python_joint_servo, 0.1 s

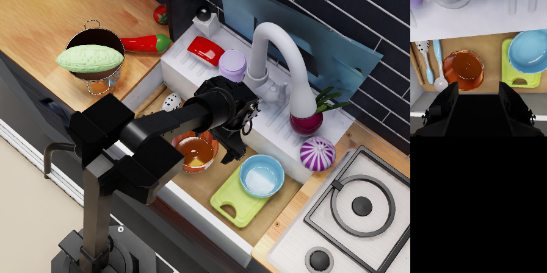R joints -2 13 30 8 54 -3, 265 10 24, -18 13 -98, -11 -99 -11, 55. Camera 23 -169 861, 27 22 -94, 64 -77 0
arm.servo_j([-0.037, 0.229, 0.526, 0.148, 0.946, -0.048])
arm.gripper.move(0.055)

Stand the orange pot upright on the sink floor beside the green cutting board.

arm.servo_j([-0.036, 0.219, 0.528, 0.142, 0.953, -0.037])
arm.gripper.move(0.056)
